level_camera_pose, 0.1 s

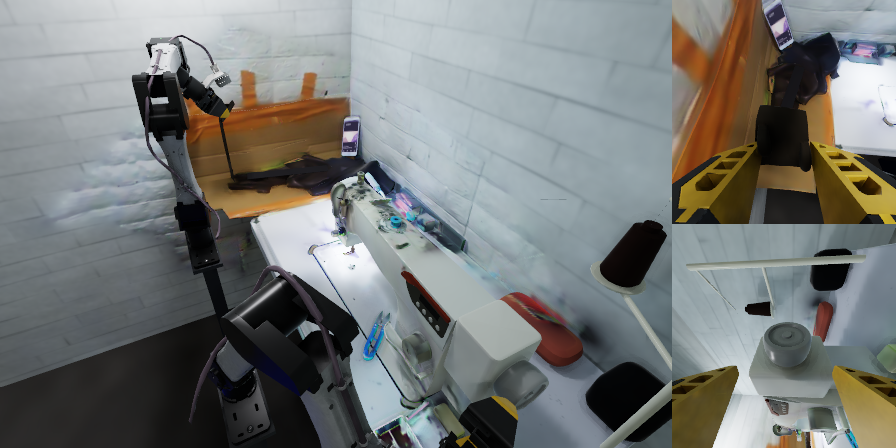R 222 512 216, 79 -4 62, 2 100 4, 93. L -360 380 1103, 60 73 34, 50 -1 -86, 46. Camera 680, 0 60 80, 100 0 0
R555628304579496562502600504093 L410595526560573534550499414046

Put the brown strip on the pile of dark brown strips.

R555628304579496562502600503094 L413599526560574530547499411044
